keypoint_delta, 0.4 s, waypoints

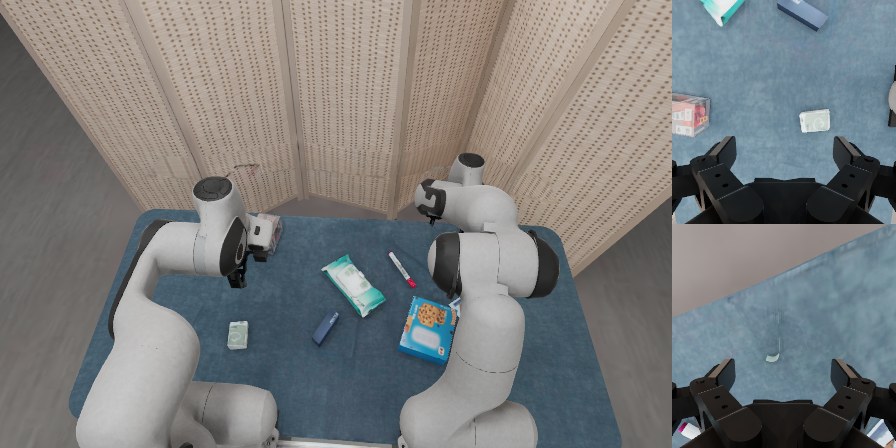R 362 1133 735, 2 100 -1, 91 -2 -42, 85. L -227 902 469, -1 100 3, -8 3 -100, 85. Camera 1217, 0 83 55, 100 0 0

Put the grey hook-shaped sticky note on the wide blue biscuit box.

R504553514496497502497502505
